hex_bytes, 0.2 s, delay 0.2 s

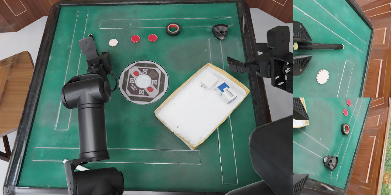R 281 730 516, -37 59 72, 89 0 46, 108. L -244 829 585, -25 66 71, 94 0 33, 32. Camera 848, -5 90 43, 100 6 0

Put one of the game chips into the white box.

800800800800800800000800800800800800800AF7
